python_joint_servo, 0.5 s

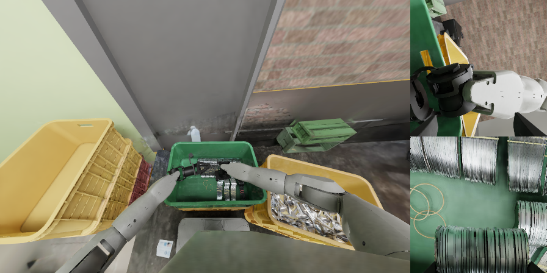R joints -40 -30 89 77 -115 -32 -47, 439 -55 368, 0 8 -100, 13 -99 -8, 49. L joints -1 36 -34 -91 86 35 40, 437 43 612, 25 -97 6, -26 -1 97, 60. Torso joints -501. Base. Camera 160 62 1285, 60 0 -80, 0 -100 0
right.servo_j([-0.697, -0.523, 1.558, 1.344, -2.014, -0.561, -0.822])
right.gripper.move(0.049)
left.servo_j([-0.015, 0.634, -0.594, -1.592, 1.496, 0.603, 0.701])
left.gripper.move(0.060)
torso.move(-0.501)
base.move(0.000, 0.000, 0.000)

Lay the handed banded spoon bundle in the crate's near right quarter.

right.servo_j([-0.663, -0.449, 1.591, 1.220, -2.000, -0.535, -0.837])
right.gripper.move(0.008)
left.servo_j([0.001, 0.654, -0.624, -1.592, 1.517, 0.588, 0.696])
